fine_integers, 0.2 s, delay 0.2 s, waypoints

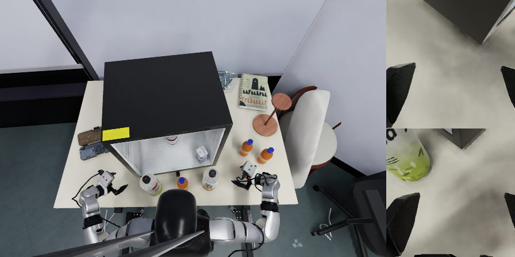R 239 -257 83, 35 68 -65, 82 -56 -14, 84. L 217 310 67, 57 -52 -64, -65 -76 4, 84. Camera 6 -40 1031, 45 0 -89, 0 -100 0
23929,-25657,8257,-22243,-10778,-9150,8380,21687,31005,6721,24298,-8681,11149,8380

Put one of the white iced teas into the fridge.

23929,-25657,8257,-22243,-10778,-9150,8380,19684,29008,7721,23048,-9084,12124,8380
